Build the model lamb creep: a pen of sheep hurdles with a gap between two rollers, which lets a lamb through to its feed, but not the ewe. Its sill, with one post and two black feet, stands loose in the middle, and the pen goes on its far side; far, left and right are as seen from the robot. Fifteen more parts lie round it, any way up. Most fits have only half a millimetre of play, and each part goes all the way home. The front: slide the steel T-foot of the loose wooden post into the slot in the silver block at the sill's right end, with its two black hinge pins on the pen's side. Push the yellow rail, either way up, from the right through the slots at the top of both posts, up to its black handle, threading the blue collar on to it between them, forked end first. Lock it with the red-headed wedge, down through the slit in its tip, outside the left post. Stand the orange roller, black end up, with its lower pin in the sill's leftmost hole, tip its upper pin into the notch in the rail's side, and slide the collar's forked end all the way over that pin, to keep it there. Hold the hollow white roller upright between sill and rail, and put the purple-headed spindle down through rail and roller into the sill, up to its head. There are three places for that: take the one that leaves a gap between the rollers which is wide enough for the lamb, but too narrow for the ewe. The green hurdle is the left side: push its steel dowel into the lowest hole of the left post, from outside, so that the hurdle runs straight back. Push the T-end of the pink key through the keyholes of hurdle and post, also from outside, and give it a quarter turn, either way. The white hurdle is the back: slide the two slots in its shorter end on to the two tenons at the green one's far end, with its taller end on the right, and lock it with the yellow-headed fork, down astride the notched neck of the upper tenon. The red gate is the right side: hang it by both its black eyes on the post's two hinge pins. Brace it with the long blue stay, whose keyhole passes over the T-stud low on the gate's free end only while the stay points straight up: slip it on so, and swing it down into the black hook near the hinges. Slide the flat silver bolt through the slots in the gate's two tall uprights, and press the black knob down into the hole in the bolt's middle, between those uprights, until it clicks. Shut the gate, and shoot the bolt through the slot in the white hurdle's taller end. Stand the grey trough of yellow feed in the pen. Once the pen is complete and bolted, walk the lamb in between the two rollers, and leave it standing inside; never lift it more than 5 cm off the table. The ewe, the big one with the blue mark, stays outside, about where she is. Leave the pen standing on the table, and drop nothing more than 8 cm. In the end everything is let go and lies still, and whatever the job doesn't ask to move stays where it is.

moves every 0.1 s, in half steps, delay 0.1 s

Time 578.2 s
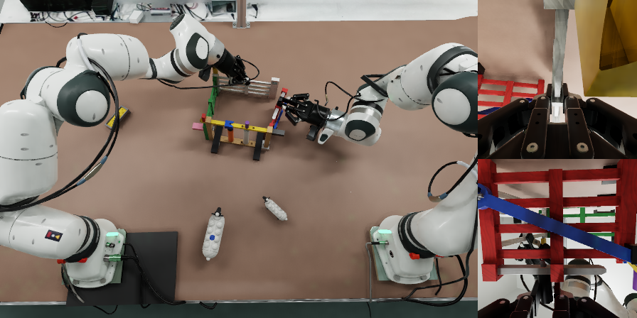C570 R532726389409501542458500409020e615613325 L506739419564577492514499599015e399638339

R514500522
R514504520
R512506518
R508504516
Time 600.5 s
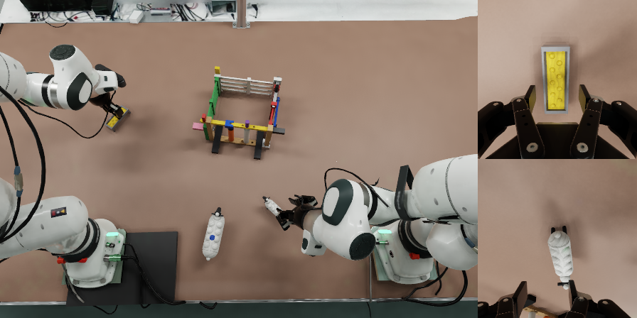C570 R534739294466584541423500436052e620592271 L372750389499600501585501447058e366600307

R512552458494482492500
R504536466494490494500
R502522470494494496500
R504514474494496496500
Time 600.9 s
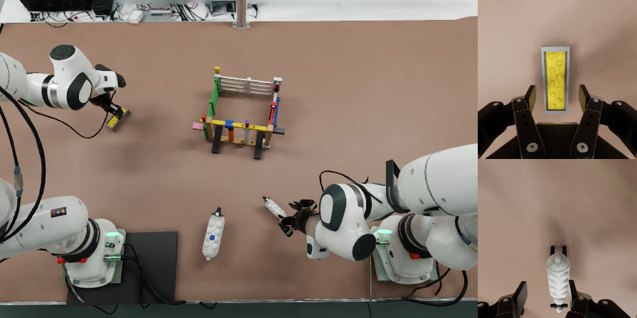C570 R535745291465586538429502429052e615593276 L372750389499600500585501447058e366600307

R506510476496496498500
R508508476496496498500
R510508478
R510508482
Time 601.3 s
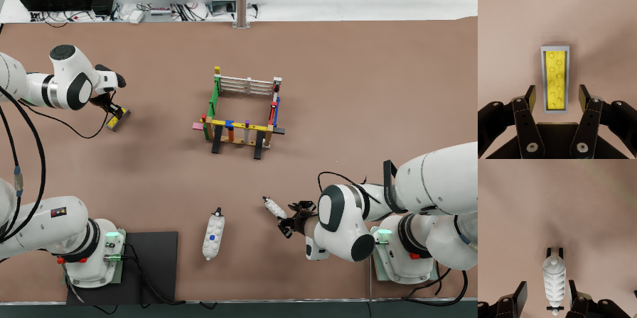C570 R535746290465586537430502429052e614593277 L372750389499600500585501447058e366600307

R510506488
R508504494
R508502496
R504500500
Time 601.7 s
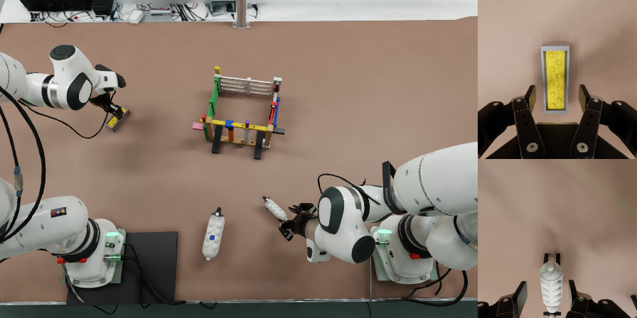C570 R536747288465587535431501428052e613593277 L372750389499600500585501447058e366600307

R504498500
R502498502
R500496502
R500496504
R500496504
R500496504
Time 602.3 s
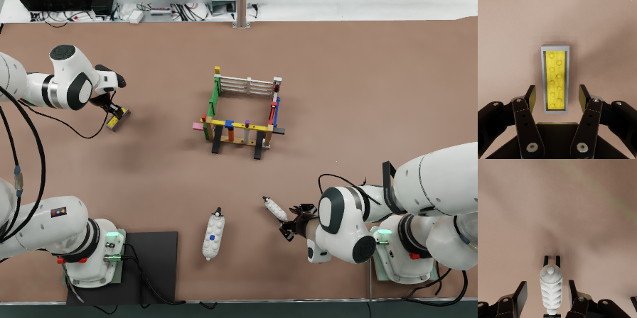C570 R536747288465587535431501428052e613593277 L372750389499600500585501447058e366600308

R500496504
R500496504
R500496504
R500496504 L500510498
R500496504 L500520498
R500496502 L500532500
R500496502 L498538502
L496538506
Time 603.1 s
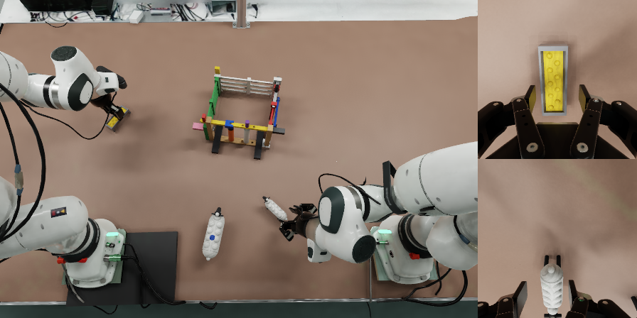C570 R536747288465587535430501428052e613593277 L372752388500600499585500447058e366601309

L494534506
L494524506
L494514506
L496506506
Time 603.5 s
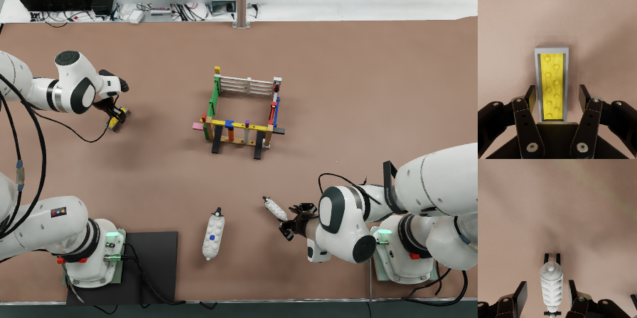C570 R536747288465587535430501428052e614593277 L372757388501600499585499448058e364603313

L496504506
L496502506
L496504504
L498506502
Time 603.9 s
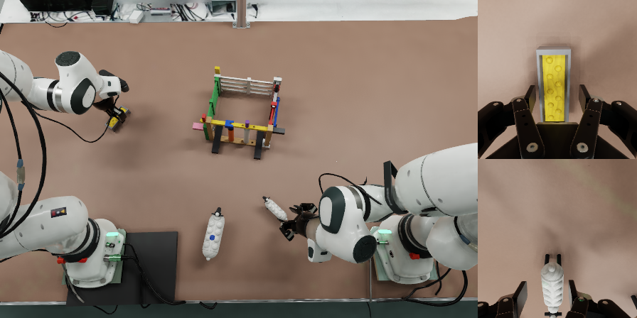C570 R536747288465587535430501428052e614593276 L372758389500600499585500448058e364603313

L498506502
L498506502
L500506502
L500506502
L500506502
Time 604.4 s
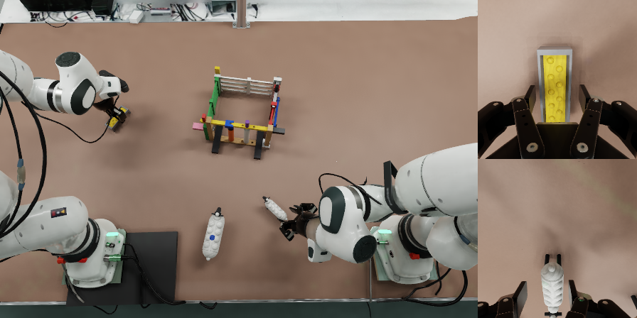C570 R536747288465587535430501428052e614593276 L372758389500600500585500448058e364604314

L500504500
hold
L498500500500500500460
L498500500500500500460
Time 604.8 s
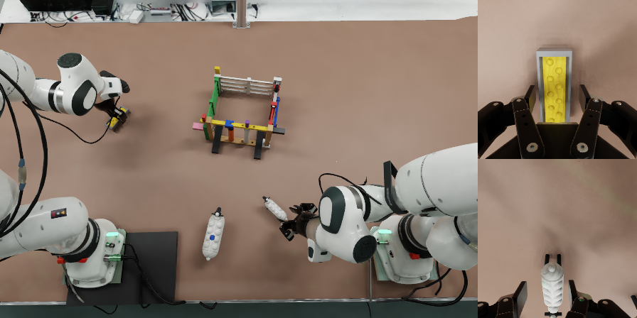C570 R536747288465587535430501428052e614593276 L372759389499600500585501448057e365604314

L498500500500500500460
L500500500500500500461
L500500500500500500461
L500500500500500500461
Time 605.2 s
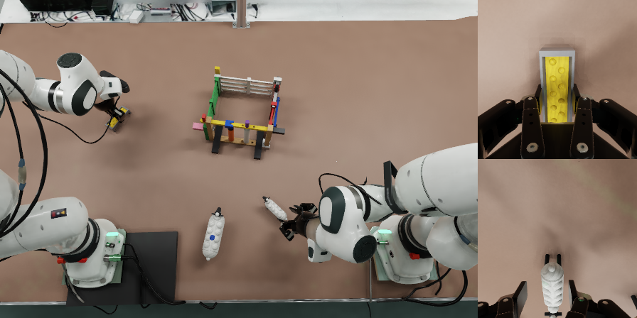C570 R536747288465587535430501428052e614593276 L372759389499600500585501448039e365604314

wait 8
L500480500
L502462500
L516424500
L530386498
L562342497498496498490
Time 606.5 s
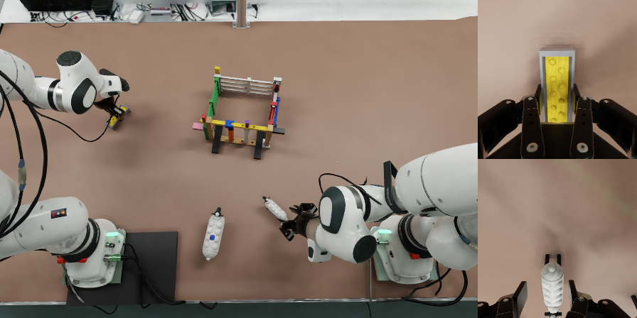C570 R536747288465587535430501428052e614593276 L373756390499600501585501448039e366603312

L588312495498494498490
L618308495500492498490
L640316493500488498490
L668348496500484498490
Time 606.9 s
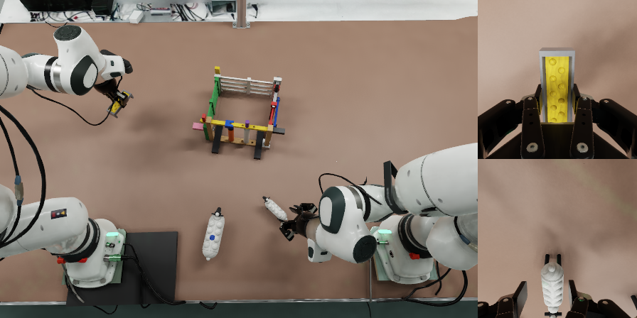C570 R536747288465587535430501428052e614593276 L385733393498600501587502450039e372596299

L686378500498482496490
L702416504496480496490
L710442510494478494490
L714468516492476494490
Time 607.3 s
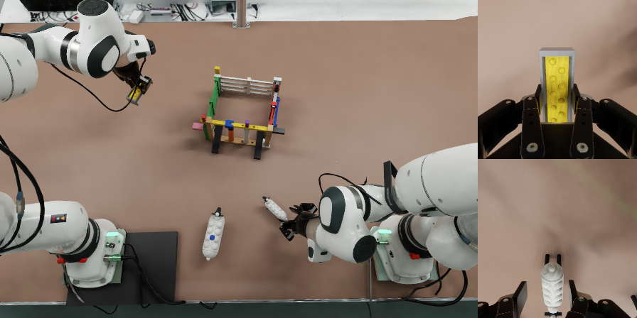C570 R536747288465587535431501428052e614593276 L412714394497600503591504459039e378594292

L714488524492478496490
L714510530492478496490
L716524534492478496490
L714544534492478496490
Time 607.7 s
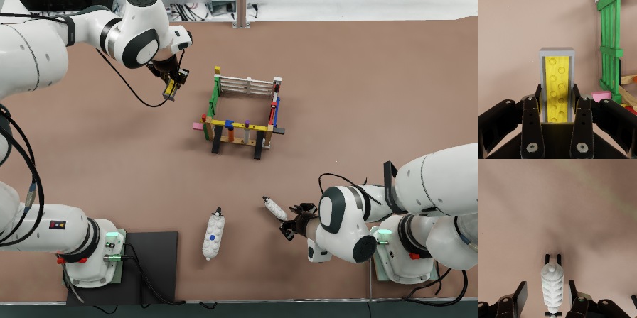C570 R536747288465587535430501428052e614593276 L443711396498600503595503470039e383598301

L712556534492480498490
L694578532492482498490
L676596532492486500490
L634610527494490500490
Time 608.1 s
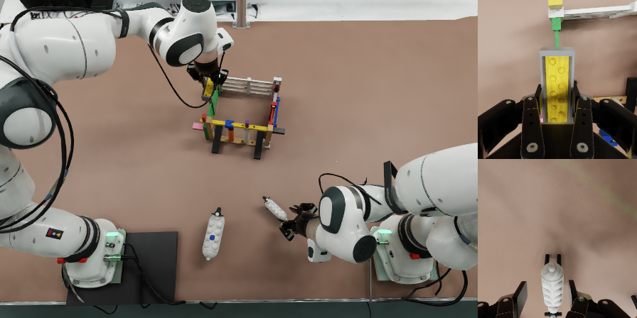C570 R536747288465587535430501428052e614593276 L473720399499600502598501480039e393610318

L600614525494492500490
L562608519496494500490
L540594518
L524570514
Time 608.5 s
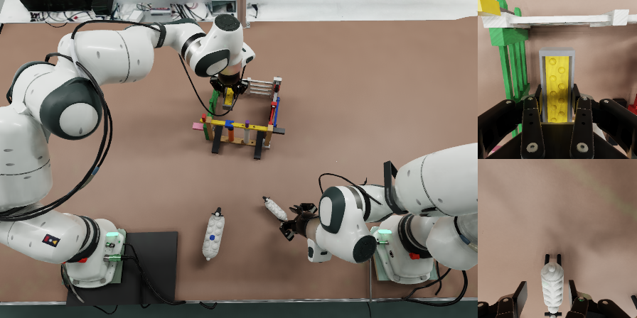C570 R536747288465587535430501428052e614593276 L488739401498600500599502484039e404625328

L516550510
L512534506
L512526504
L512522504
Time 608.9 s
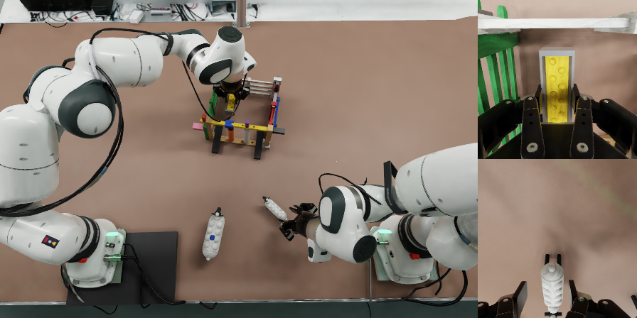C570 R536747288465587535430501428052e614593276 L489749402498600500599502485039e407632332

L512520502
L512522502
L512522502
L512520502
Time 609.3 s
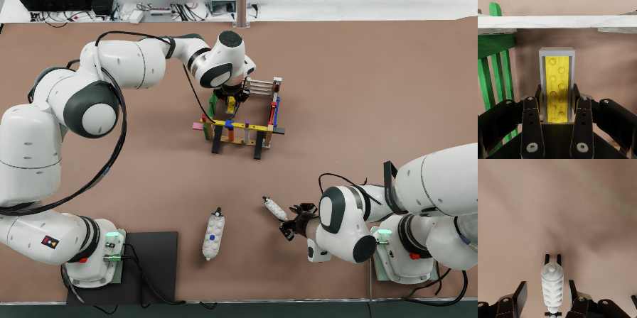C570 R536747288465587535430501428052e614593276 L489754402498600500599502485039e408634332

L512518504
L512514504
L512510504
L512506502
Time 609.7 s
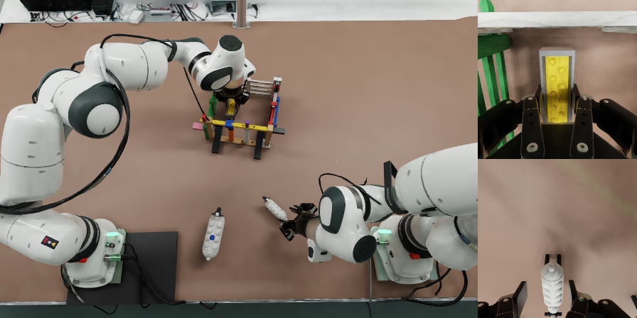C570 R536747288465587535430501428052e614593276 L489758402498600500599502485039e408636333

L510502502
L510500502
L510500502
L510498502
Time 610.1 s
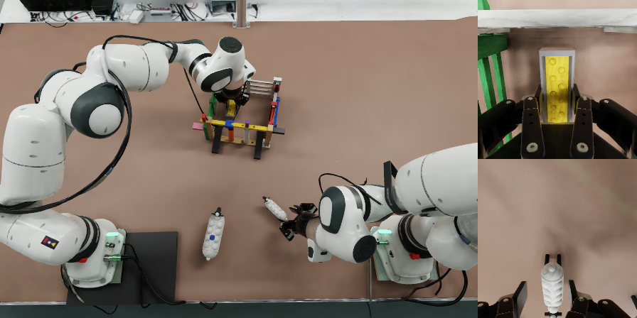C570 R536747288465587535430501428052e614593276 L489759402498600500599502485039e409637334

L510498502
L510498502
L510498502
L510498502
L508498502
L504498500
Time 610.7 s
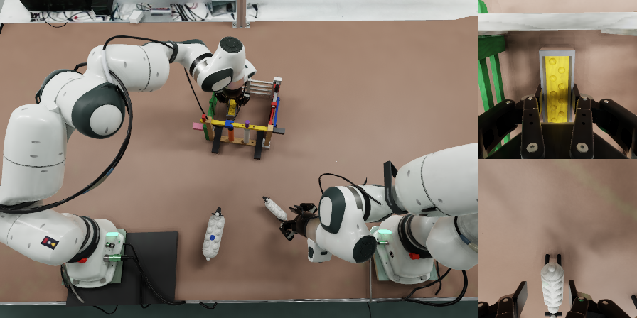C570 R536747288465587535430501428052e614593276 L490759403499600500599501485039e409637334

hold
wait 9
R496510502
R494522504
R490532506
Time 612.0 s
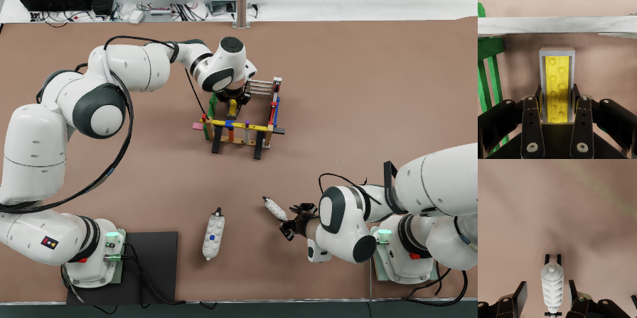C570 R536747288465587535430501428052e613593277 L490759403499600500599501485039e409638334

R488542504
R486544500
R484544498
R486538498494502502500
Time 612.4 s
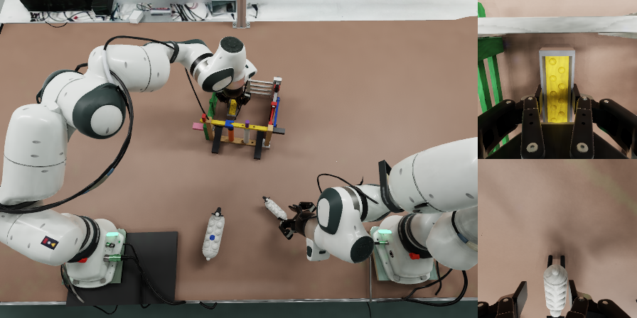C570 R536749290465586537431503428052e611594279 L490759403499600500599501485039e409638334

R488530498494502502500
R490524500
R492520502
R494518502
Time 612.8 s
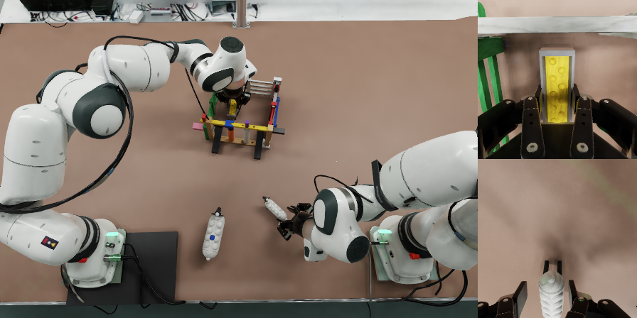C570 R535752289466587536431503428052e608596283 L490759403499600500599501485039e409638334

R494518504
R494520504
R496520502
R496518502
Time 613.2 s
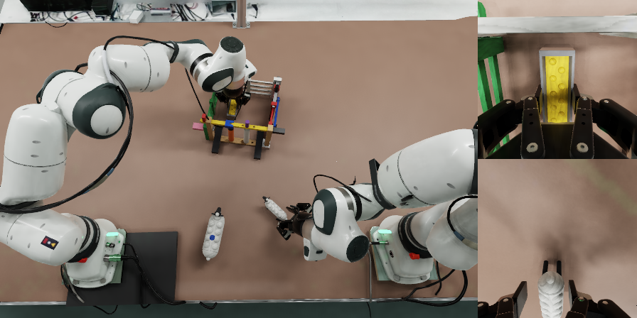C570 R535753290465586536431502428052e607596284 L490759403499600500599501485039e409638334

R498514500
R498510500
R498508502
R498506502
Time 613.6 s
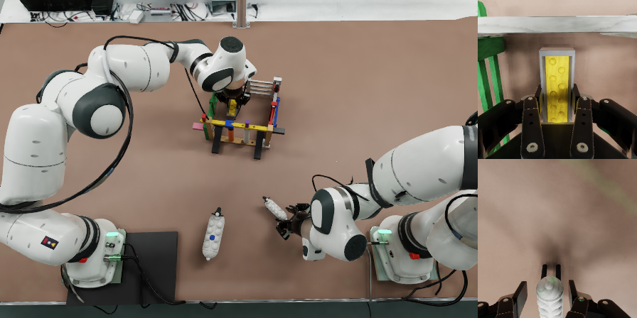C570 R534754289465587535431501428052e605597286 L490759403499600500599501485039e409638334

R498504502
R500504502500500500460
R500504500500500500460
R500502500500500500460
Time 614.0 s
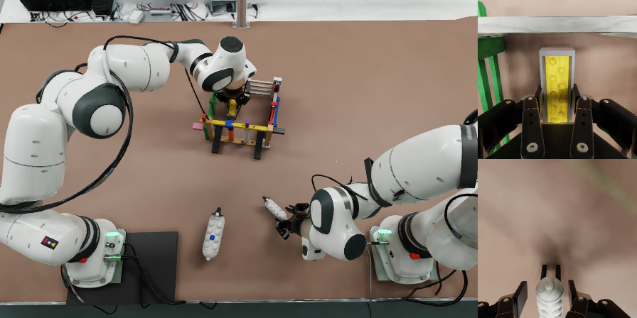C570 R534755290465587535431501428045e605597286 L490759403499600500599501485039e409638334

R500502500500500500463
R500500500500500500468
R500500500500500500468
R500500500500500500468
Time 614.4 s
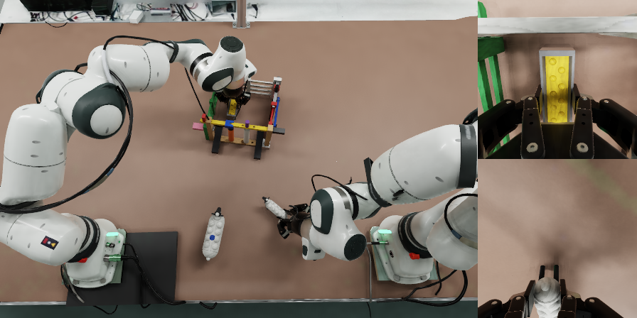C570 R534755290465587535431501428032e605597287 L490759403499600500599501485039e409638334

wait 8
R484494506 L502498500500500500514
R468488510 L502498500500500500512
R444478519500502500490 L502500500500500500512
R430472527500504498490 L502500500500500500505
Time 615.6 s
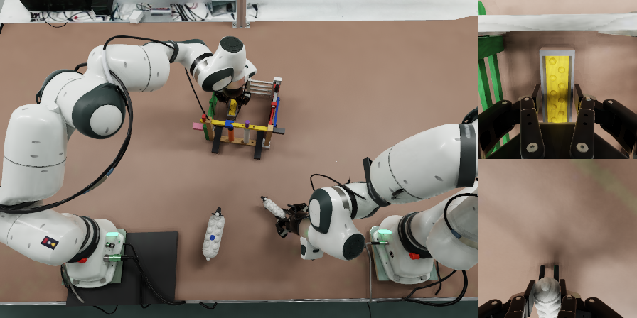C570 R532754290464586535430500428032e604598287 L490759403499600500599501485048e409637334

R424474539498512496490 L502492500
R422480545494520494490 L502482500
R425488553492532492490 L502472500
R429496559492542492490 L500466500
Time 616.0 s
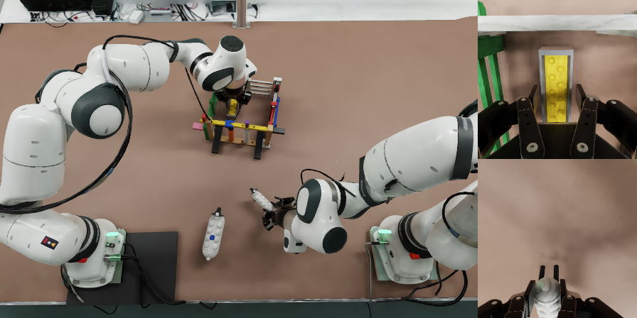C570 R521750297467586538424500435032e603599289 L491757403499600500599501485050e409637333

R431500561492550494490 L500464500
R431504561492556494490 L500466500
R429504559494558494490 L500456498
R427502559496560494490 L500448498
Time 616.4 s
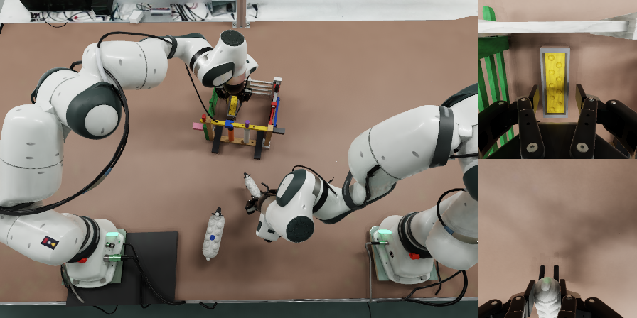C570 R511749308480588543409500459032e598603295 L491752403499600500599501485050e409634332

R423502555498558496490 L498426498
R422502551500558498490 L498408498
R422502549502556500490 L482376498
R424502549502556500490 L466354498
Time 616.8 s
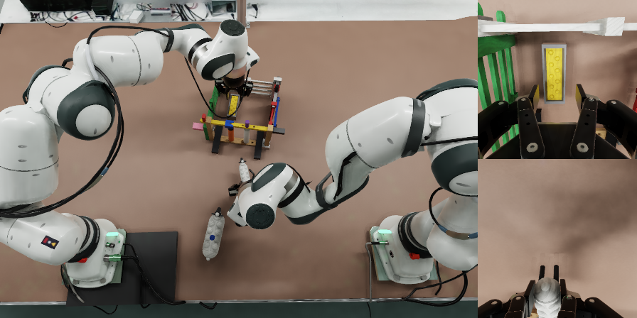C570 R502749319495588548401501488032e590610301 L491741402499600499599501485050e407629330

R435500553502544500490 L412368493
R447500560500534500490 L362390491
R467498554500522500490 L320422484
R484496546498514500490 L300444480
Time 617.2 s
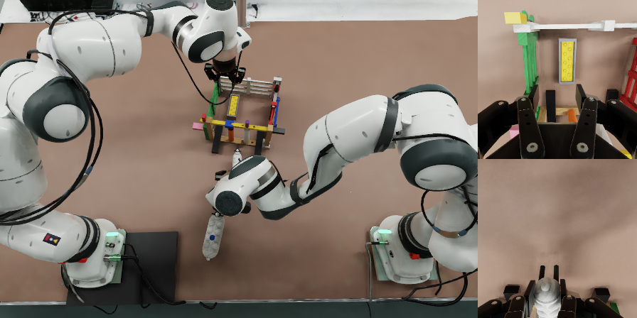C570 R493750330505586550401500510032e583618304 L481721402500600499599500484050e399617323

R494492528498506498490 L298452478
R496488516 L304454478
R496484502 L320456478506500500500
R496484494 L334460480508500498500
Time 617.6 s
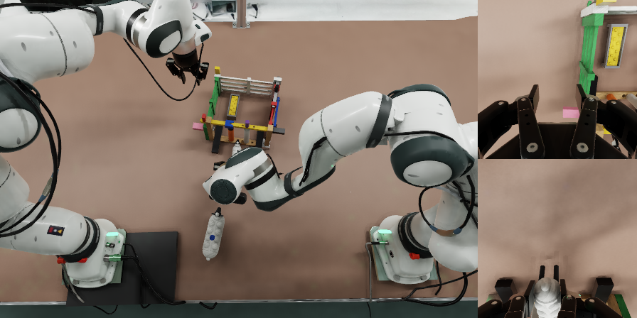C570 R493751337507586551401499515032e582620306 L450713400499600497599501485050e386603311

R494484488 L362468487508500498500
R496486488 L382478491508500498500
R496486488 L412486497508500500500
R496486488 L436494503506500498500
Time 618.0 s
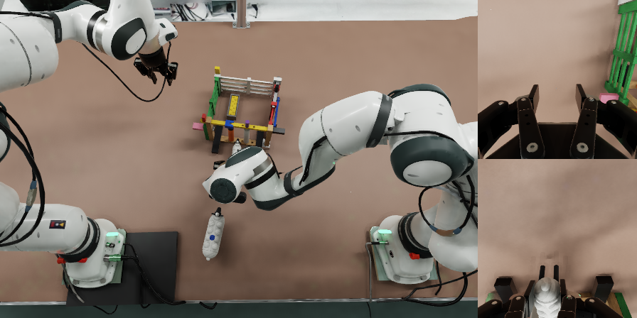C570 R493751338507586551401499515032e582620307 L428709397499600498599501484050e380596299

R496486488 L468496508506500498500
R496486490 L488496514506500498500
R498488492 L500494516506500498500
R500490494 L504492518506500498500
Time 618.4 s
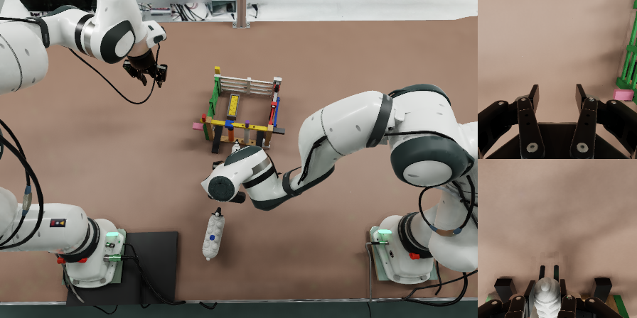C570 R492750337508587549401501514032e582620306 L421709395498600498599502485050e379595295

R502492496 L504490518506500498500
R504494500 L504490518506500498500
R506498502 L504492516
R508500502 L502494512
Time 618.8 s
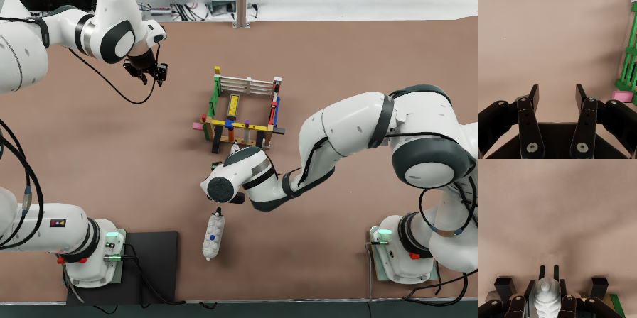C570 R491749336507587549401501514032e582620306 L422709396499600499599501485050e379595295

R506502502 L502496506
R506502500 L502496504
R506502500 L504498502
R504502500
